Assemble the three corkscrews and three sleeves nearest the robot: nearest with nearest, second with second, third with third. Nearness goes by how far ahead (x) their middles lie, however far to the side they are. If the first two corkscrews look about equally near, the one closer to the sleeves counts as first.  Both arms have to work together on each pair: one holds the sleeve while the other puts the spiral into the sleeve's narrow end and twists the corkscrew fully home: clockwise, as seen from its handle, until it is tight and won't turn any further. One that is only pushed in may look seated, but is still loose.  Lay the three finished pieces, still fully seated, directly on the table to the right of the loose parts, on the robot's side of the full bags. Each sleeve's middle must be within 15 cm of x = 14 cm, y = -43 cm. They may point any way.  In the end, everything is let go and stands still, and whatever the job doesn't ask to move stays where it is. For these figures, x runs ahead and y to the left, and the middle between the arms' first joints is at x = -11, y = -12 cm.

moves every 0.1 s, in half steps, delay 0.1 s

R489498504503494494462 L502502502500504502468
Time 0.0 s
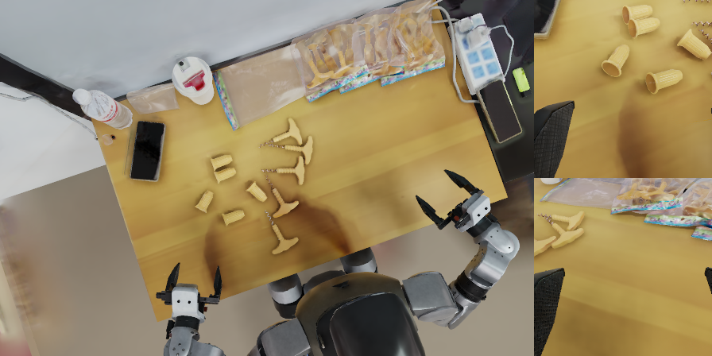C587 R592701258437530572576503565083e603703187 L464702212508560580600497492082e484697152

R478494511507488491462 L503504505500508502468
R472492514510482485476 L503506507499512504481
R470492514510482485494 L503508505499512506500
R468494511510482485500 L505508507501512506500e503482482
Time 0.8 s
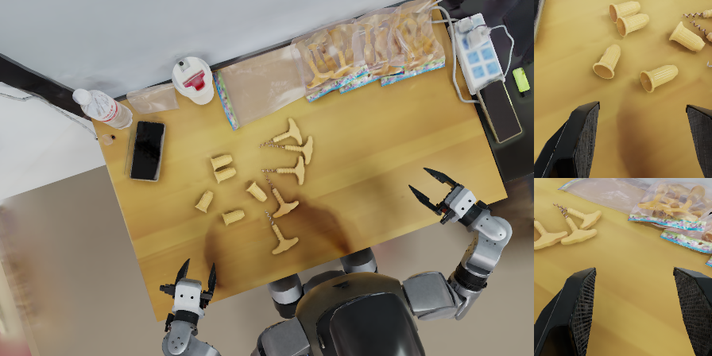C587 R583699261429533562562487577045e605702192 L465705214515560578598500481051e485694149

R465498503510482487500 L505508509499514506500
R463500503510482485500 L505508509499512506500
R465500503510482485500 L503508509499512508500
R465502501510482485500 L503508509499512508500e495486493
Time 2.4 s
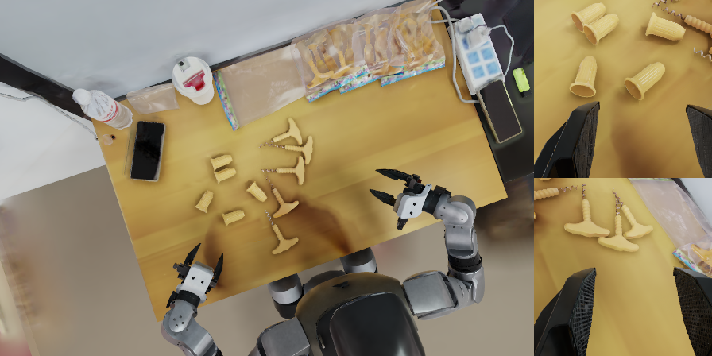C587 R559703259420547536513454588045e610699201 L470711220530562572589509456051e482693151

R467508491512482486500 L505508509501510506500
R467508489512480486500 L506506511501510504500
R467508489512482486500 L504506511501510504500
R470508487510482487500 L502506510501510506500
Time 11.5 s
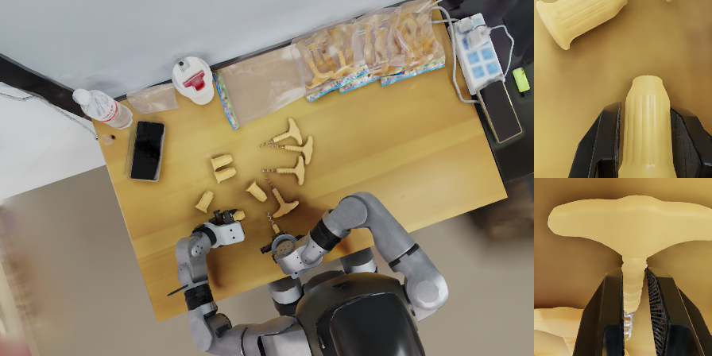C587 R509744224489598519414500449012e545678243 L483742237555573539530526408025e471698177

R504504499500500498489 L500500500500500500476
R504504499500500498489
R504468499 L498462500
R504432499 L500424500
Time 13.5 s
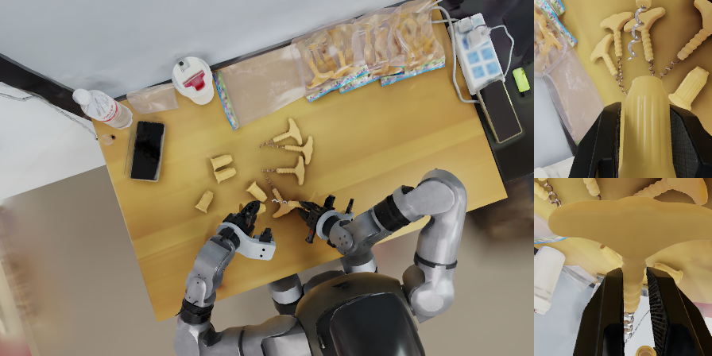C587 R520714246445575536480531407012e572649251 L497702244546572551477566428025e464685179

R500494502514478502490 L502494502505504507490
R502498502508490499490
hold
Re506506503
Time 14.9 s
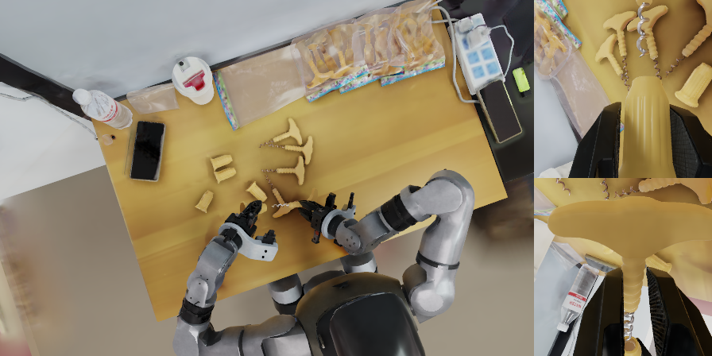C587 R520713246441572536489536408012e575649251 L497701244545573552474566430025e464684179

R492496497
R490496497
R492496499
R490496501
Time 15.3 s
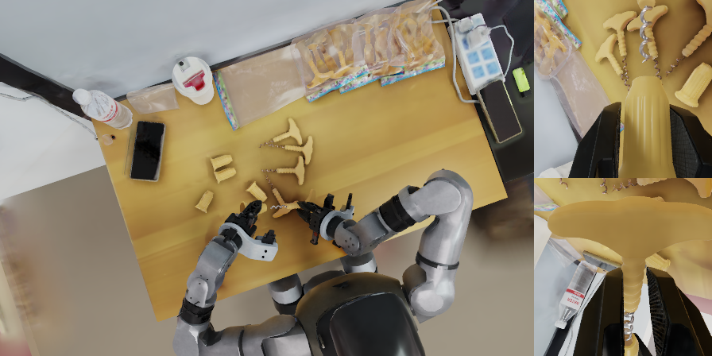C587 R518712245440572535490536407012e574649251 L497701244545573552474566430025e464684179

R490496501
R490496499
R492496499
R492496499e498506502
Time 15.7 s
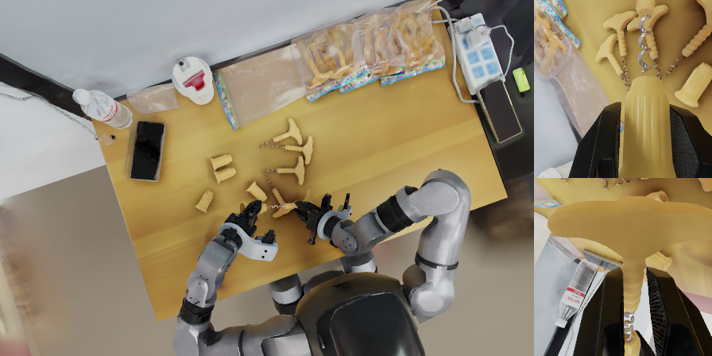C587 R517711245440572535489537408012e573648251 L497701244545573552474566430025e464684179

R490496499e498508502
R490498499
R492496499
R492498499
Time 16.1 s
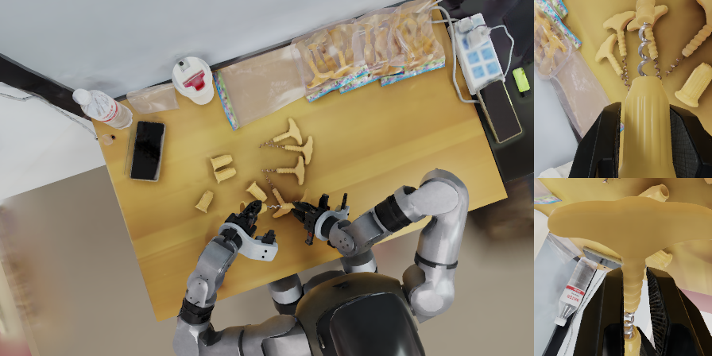C587 R515710245440572535489536407012e572649251 L497701244545573552474566430025e464684179

R492496499
R494498499
R494496499 L502502498
R492496499 L504504499
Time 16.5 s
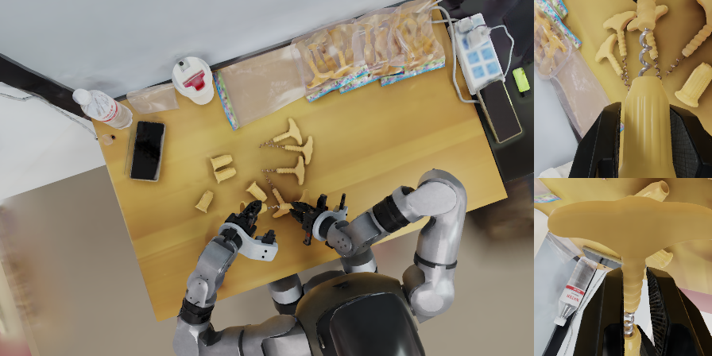C587 R515710245440572535489536407012e571649251 L497701244545573552474566430025e464684179

R490496499 L508504499
R490496499 L510506499
R490496499 L510506499
R492496499 L510504499
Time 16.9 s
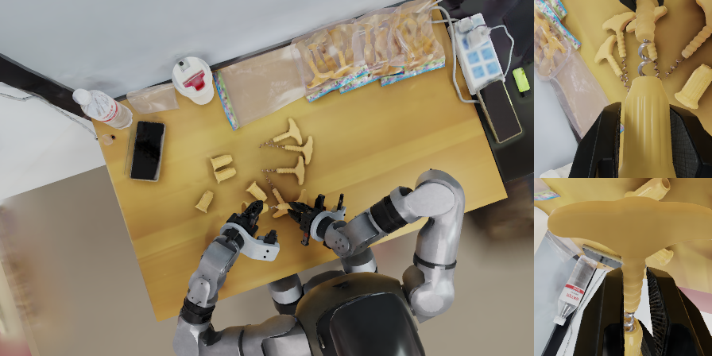C587 R513709245440572535489536408012e570648251 L498702244544573552473566430025e464685179

R490496499 L510504499
R490496499 L510504501
R490494499 L512504502
R492494499 L512504500
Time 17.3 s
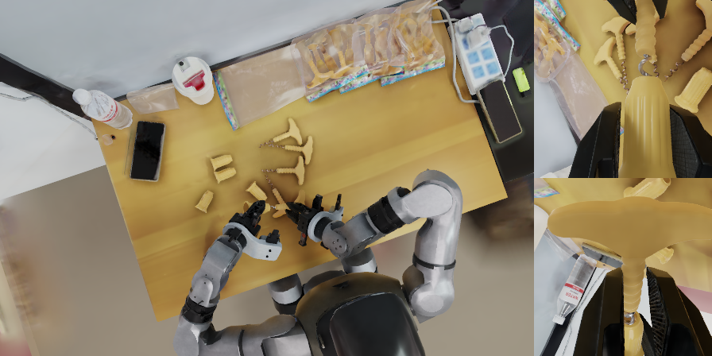C587 R512709245440572535489536408012e569648251 L499703244544573552473566430025e464685180

R490494499e498506502 L512504500
R490496499 L510504499
R490496499 L510504499
R490496499 L512504500
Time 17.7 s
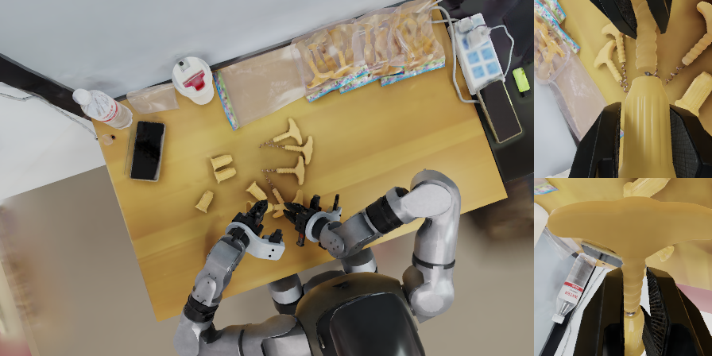C587 R511708244440572535489536407012e568648251 L500703244544573552473566430025e464685180

R490496499 L512504500
R490494501 L512504502
R492494499 L510504501
R492494499 L506504499
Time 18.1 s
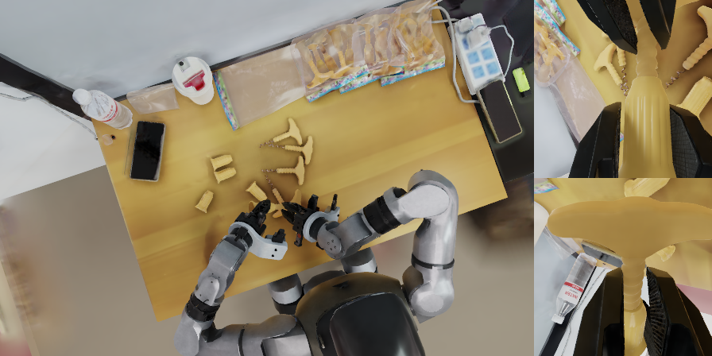C587 R510708245441572536489537408012e567648251 L502704245544573552473566430025e464686181

R490494497 L508502499
R490494497486494502490 L508500499510506499490
R493492495475490502490 L508500499522512499490
R492490497469486504490 L508496499532518501490
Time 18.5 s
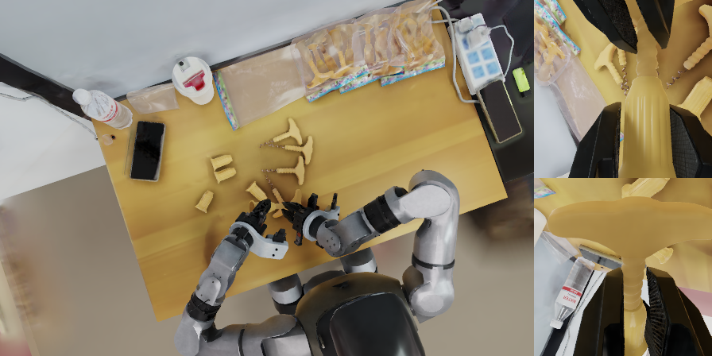C587 R510709244442576529491529405012e569648251 L502704245545570555472569434025e465687179

R488490498469484504490 L504494503536518501490
R488490498467482503490 L504494503536518501490
R488490498467484503490 L504494501534518501490
R490490499467484503490 L506494499534518503490
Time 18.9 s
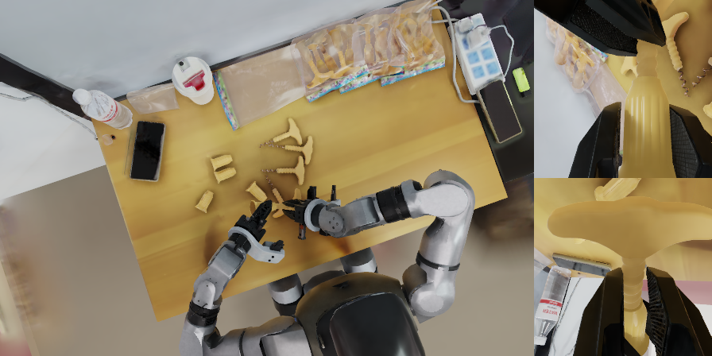C587 R510708244440580508500510401012e574647251 L502704245550558564466581452025e467690174

R492492499467484501490 L506494499534516503490
R494492499465484501490 L506494499534516501490
R494492499465484501490 L504494499534518501490
R494492499465484501490 L504494499534518501490
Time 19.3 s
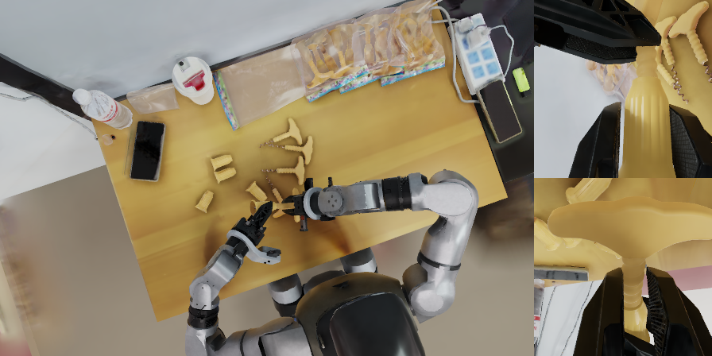C587 R510708244441580489508492401012e576648251 L502704245555548569461587470025e469693172

R496494499467484501490 L505494497534518501490
R496494497465486501490 L507496497534518501490
R498494498465486501490 L507494497534518501490
R498494500466484499490 L507494495534518501490
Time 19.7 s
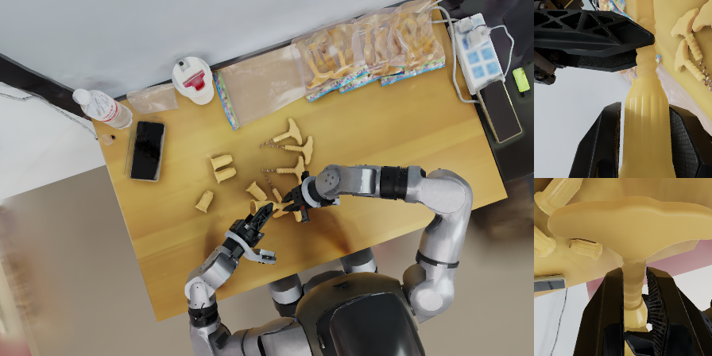C587 R510708244444575465518470406012e574651252 L503703245562533571457590496025e472698172

R498494500468484499490 L507494495534518501490
R498494502468486499490e475530506 L507494495535518499490
R498494502465486501490e475534506 L507492495535518499490
R498492502465486501490 L507490495535518499490
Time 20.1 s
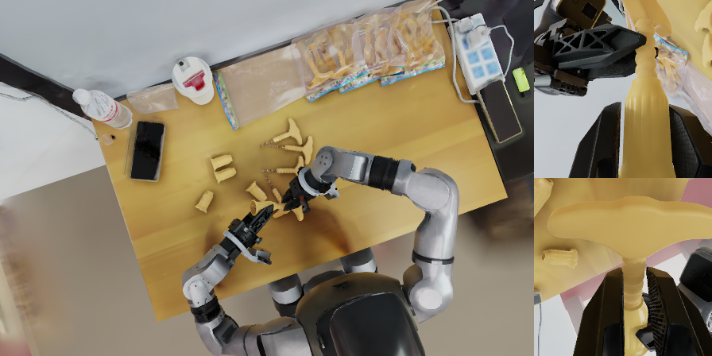C587 R510708243449568447525453415012e570655253 L503704245568521571457589515025e476703174

R497492504468486499490 L507488497534518501490e511512510
R499494504478492501490 L507490497524512500490e502502502
R499494506490498501490 L509492497512508498490
R499494504 L509492497507504497490
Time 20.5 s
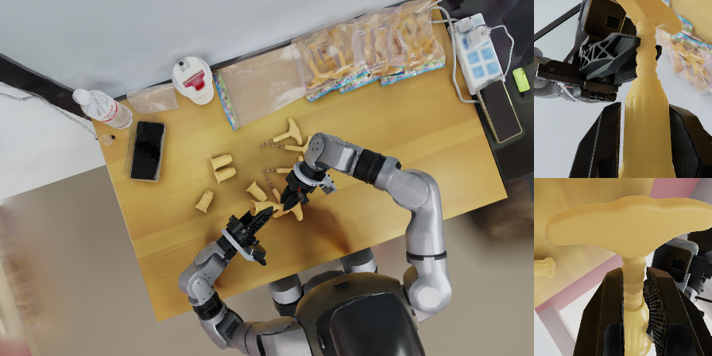C587 R510708243454558433531440427012e565660253 L503703245573511568458585532025e478705176

R499496504 L509494497
R499494504 L509492497
R499494504 L509492497
R500496502 L509494497
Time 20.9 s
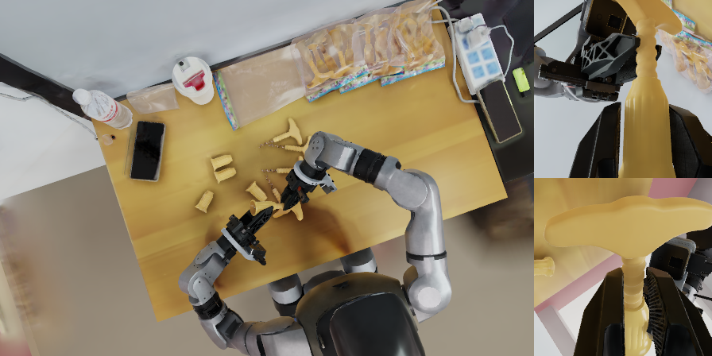C587 R510708243454558433531440427012e565660253 L503703245573510568458585532025e478705176

L509494497
L507494497
L507496497
L505496497
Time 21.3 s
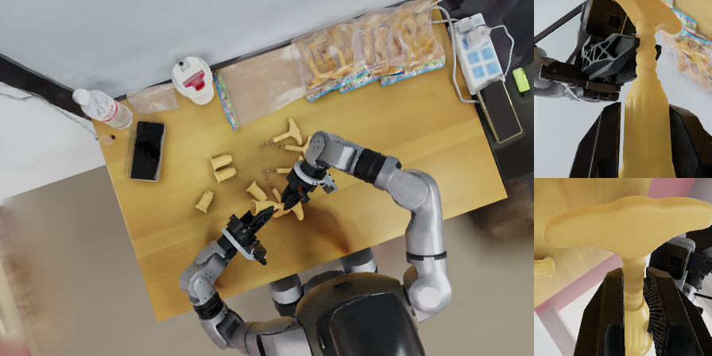C587 R510707243454558433531439427012e565660253 L503703245573510568458584533025e478705176

L505496497
L505496497
L505498497
L504498499
L502498498500502498523
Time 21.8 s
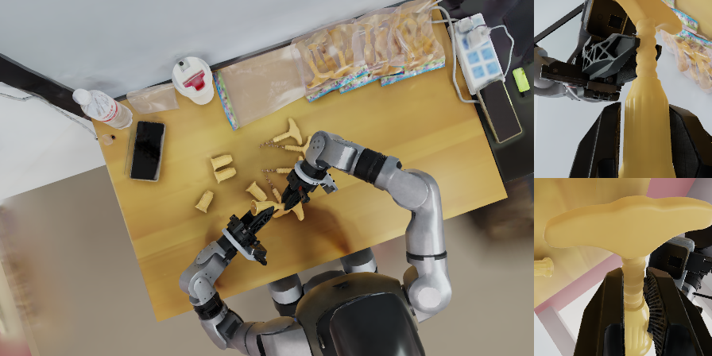C587 R510707243454557432531439427012e565660253 L503702245573509568458585533025e478705176

L502498498500502498523
L502500500500500500518
L495508503
L493508505497496504500
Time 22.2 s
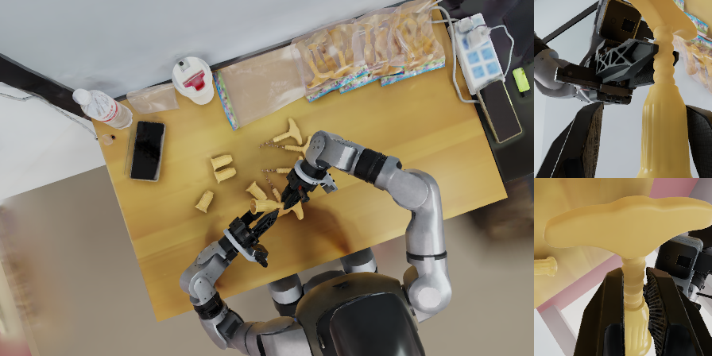C587 R510707244453558433530440426012e565660253 L505701244575507566461585536046e478705176

L493506503
L493506503
R508504499 L484504496498498502508
R518508499 L478502487500498502508
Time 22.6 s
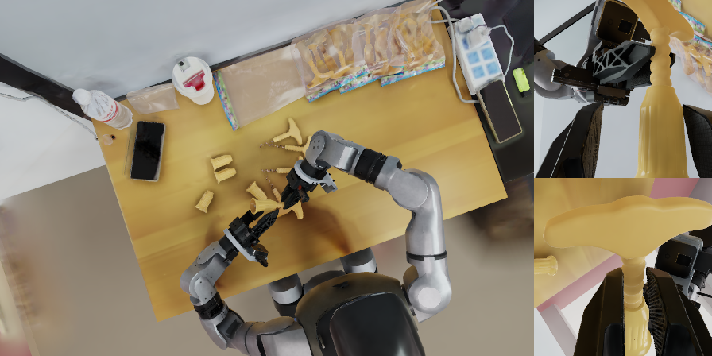C587 R510707244453558434530440426012e566660253 L504702244574508566460585535049e478705175

R527512498 L473500480500498502505
R531516498 L471500477
R529518498 L471498477e484474471
R523516497 L476500484e483476475
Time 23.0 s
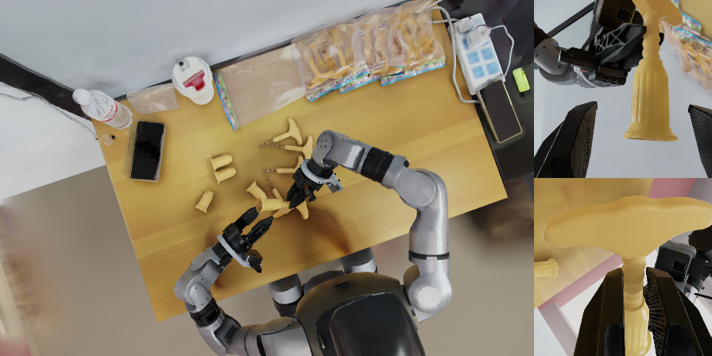C587 R514708244452557433530439427012e569660254 L500702241574508566460585534054e476703173

R515514508499508496490 L480496501497498504500
R511514520497518493490 L486492514493498503500
R510514528497526491490 L485490518490498502500
R510512530495528491490 L487492516488498502500
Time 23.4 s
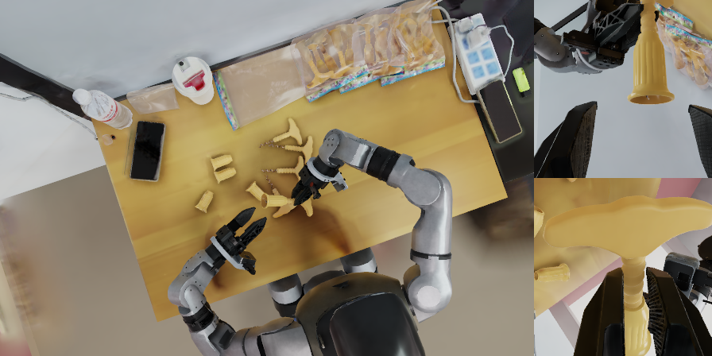C587 R517711247448558437523439424012e572661254 L497701242573512567458585531054e473699172

R510512530495530491490 L487496516486498502500
R510512530495530491490 L487496516486498502500e476468511
R512512530493530491490 L487496516486498502500e476466511
R512512528493530491490 L487494518488496502500
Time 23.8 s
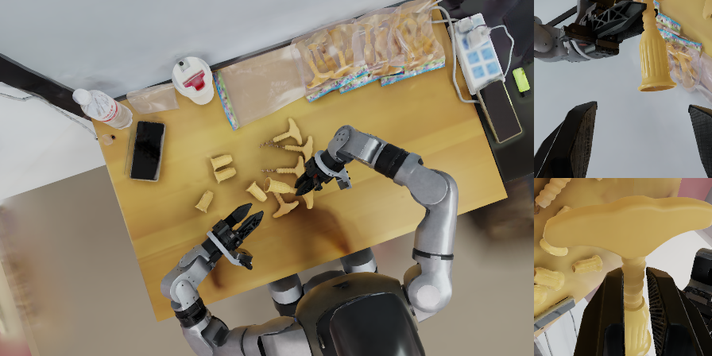C587 R518712252441560445508437423012e575661254 L495700244573519566455586524054e470695175

R512512528493530491490 L489494519488496500500
R512512526493530491490 L487496518488496502500
R512512526493532491490 L487496518487496504500
R514510526495532491490 L487498516485496504500
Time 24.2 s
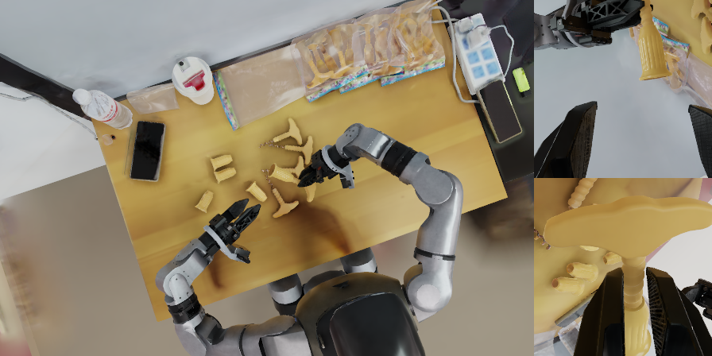C587 R520715259435562457487435425012e578661254 L493700247571527565453587516054e466690179

R515510524495530491490 L490500515486496502500
R513510520493528491490 L490500515486496502500
R513510520493528491490 L490500515485496504500
R515510520493530493490 L490502515485498504500
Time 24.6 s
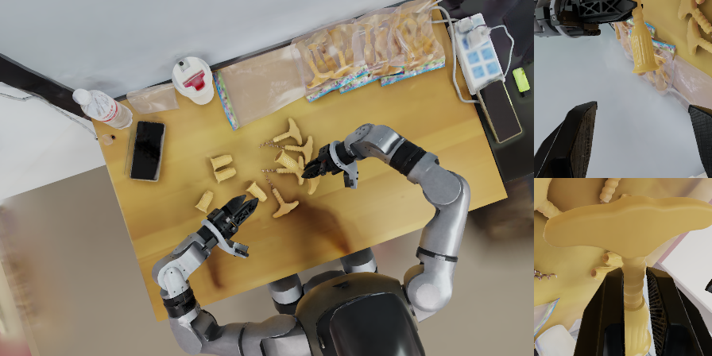C587 R523716263431565467472435429012e581661253 L492700250570533563451587509054e465687182

R517512523493530493490 L490502513485498504500
R517512519493530493490 L490506513483496504500e491472517
R517510519493530493490 L490506511483496504500
R520510517493530493490 L490506513483494504500
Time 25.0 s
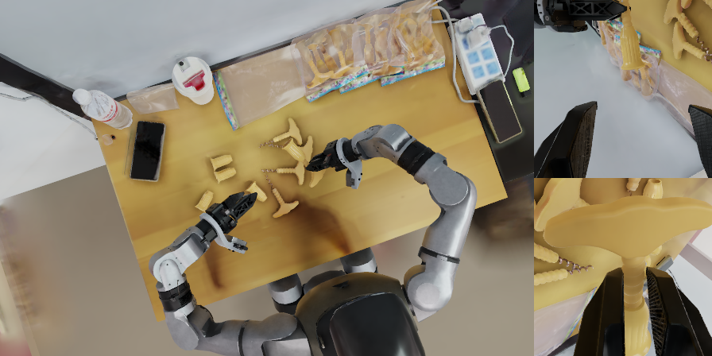C587 R526718268430568479456435438012e584662253 L491701252568542560448585500054e463683185

R516510515493528493490 L490506513485494504500
R518512515493528493490 L490506513485494504500
R518512517495530493490 L490506513485494504500
R520512517495530493490 L490506513485496504500
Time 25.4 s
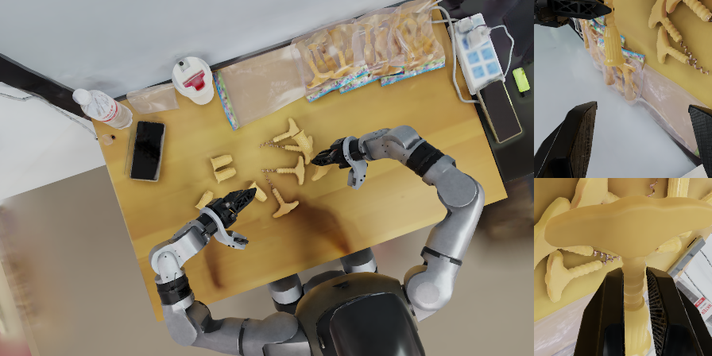C587 R530720272430571491442437449012e588662252 L491703254566549557446583491054e463681189

R520512515495530493490e524512491 L493508509483496506500
R520512515493530493490e524514491 L495510509483496506500
R518508515495528495490 L497510508483496504500
R514504514495532493490 L497510510485494504500
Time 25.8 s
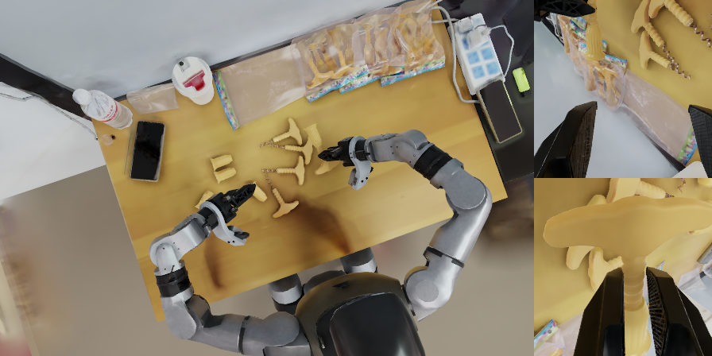C587 R535723276434575502430439463012e592663250 L490705255563558551442579481054e463679192

R518510515493540491490 L497510510485494504500
R520512513493544491490 L499510510485494504500
R521512511493544491490 L499510510483496504500
R521512511493546491490 L499512508483496504500
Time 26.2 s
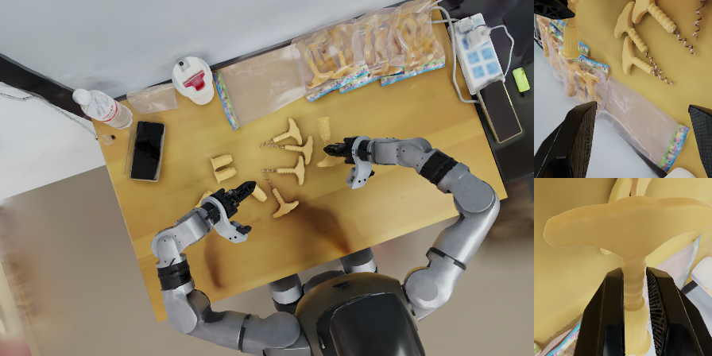C587 R540725280443580518418444486012e596663248 L490709256560566545440574471054e463678196

R521514509493546491490 L499514508483496504500
R523514509493546491490 L499514506483494504500
R523514511494546489490 L499514506483494504500
R525516510494546489490 L501514506483494504500
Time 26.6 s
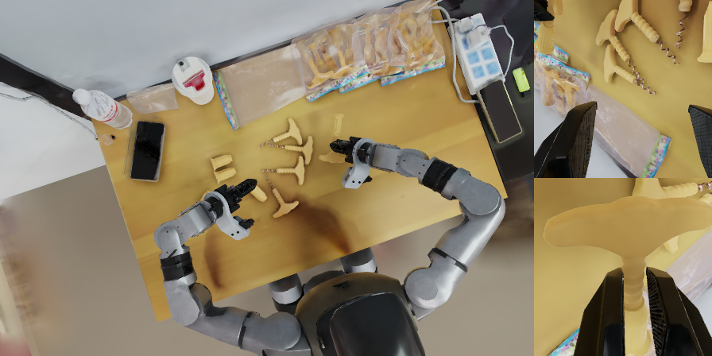C587 R544727283455584530414450512012e598664247 L490712256557573538438568462054e464677199

R525516510494544489490 L501514506483494504500
R523518507494544489490 L501514504483494506500
R523518507494544489490e495524503 L501514504483494506500
R525518508494546489490e493526505 L504516503483496506500
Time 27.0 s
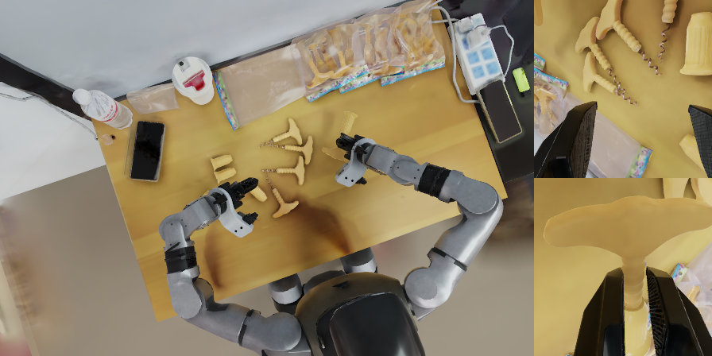C587 R549731285472589537417458537012e597666248 L491716255553579529436561453054e465677202

R523512511495546491490 L502516502483496506500
R519510511498544490490 L502514502483494506500
R521516507496546489490 L502514502485494506500
R521516505496546489490 L502512502485494504500
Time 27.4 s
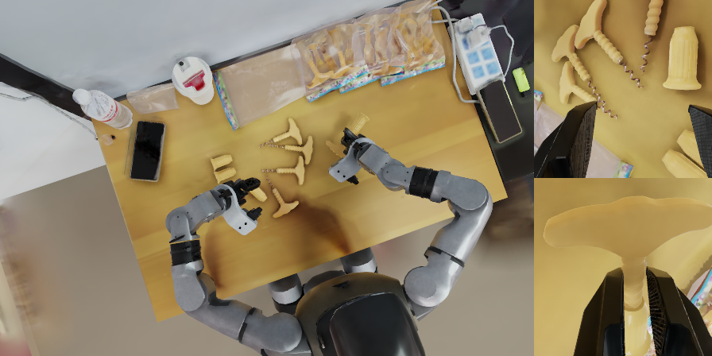C587 R553733287487591540427464558012e594669249 L492720254550584521435553446054e466678204

R521516505496546489490 L502510502487496504500
R521514507496548487490 L501508504489496504500
R519514507494548487490 L502508502489496504500
R519510507496546487490 L501506504489496504500
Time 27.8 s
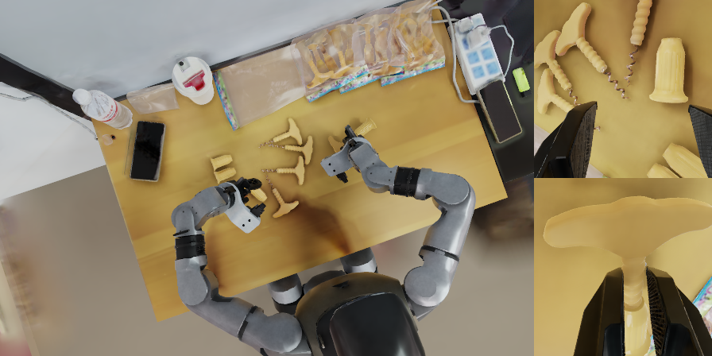C587 R555736287505593537443472577012e588672251 L493724253548587514434546440054e468679206

R517508509498544490490 L501504504491496503500
R513506508499536492490 L501502504493496503500
R511506508499530492490 L499500504493496503500
R509506507501516496490 L501500504493496503500
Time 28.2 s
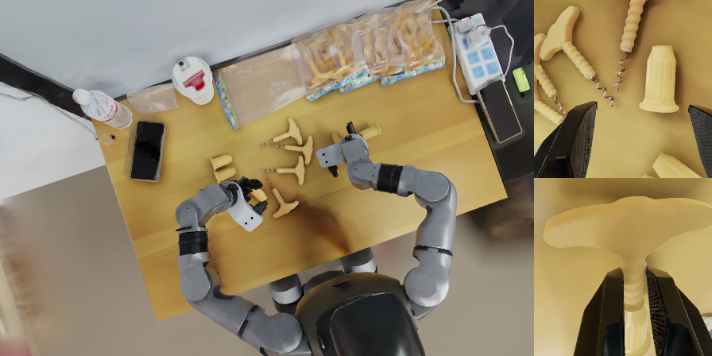C587 R558739287520593531463478590012e581675253 L493726252545589508434540436054e468679208

R507506507500506498490 L501500504495498503500
R505506505 L499500504495496503500
R503508505 L501498506496498501500
R500510502 L501496506496498501500
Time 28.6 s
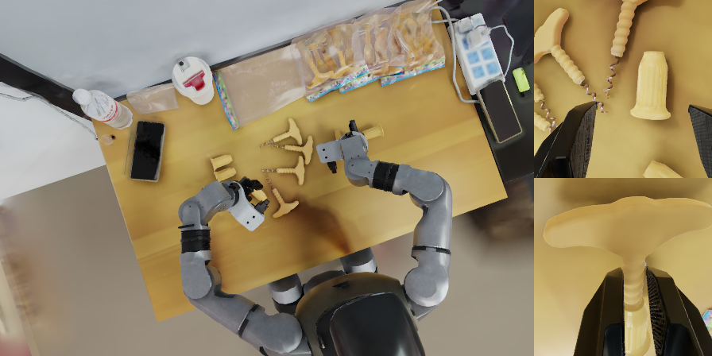C587 R560740288523593530468479592012e579676253 L493728251544590504434535434054e469680209

R500510502 L501496506
R500510502 L499498504498498502500
R500508502 L501498506498498502500
R499508504 L501500504496498501500
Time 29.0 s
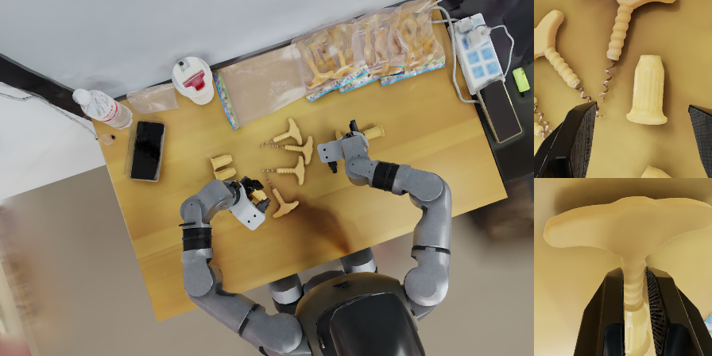C587 R560741289523593529468479592012e580677253 L494728251543590501434532432054e470680209

R498508502 L499498506495496503500
R500510502 L499498506
R499510504 L501498506498498502500
R499508504 L501498504498498502500
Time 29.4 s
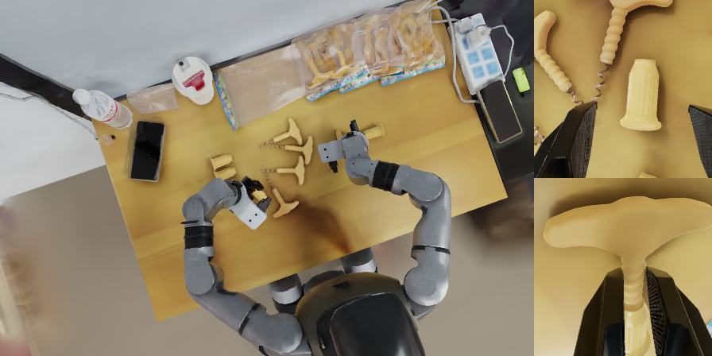C587 R561743289523593529468479592012e580678252 L494730250542591497434528430054e470680210

R500508502 L499496506
R498506500 L499492508e501486506
R498506498 L499492508e501486506
R498506498 L499492508
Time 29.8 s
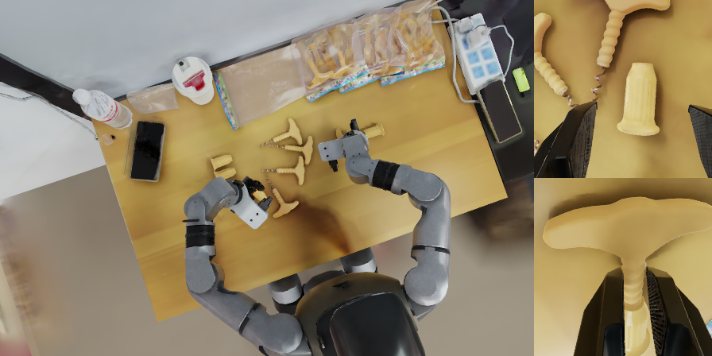C587 R561743290523593530468478592012e580678252 L494730250541591495434526430054e470680211

R498506498 L499494508
R498504498 L499492510
R498504498 L499494508
R498504498 L499496506
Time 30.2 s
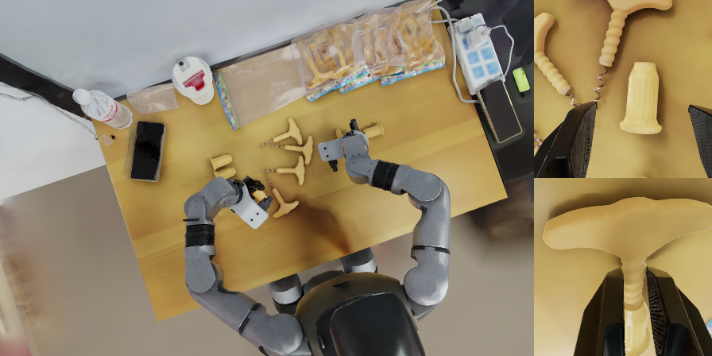C587 R561743290523593530468478592012e580678252 L494730250541591496434527430054e470679211

R500504498
R500504498
R500504498
R500504498
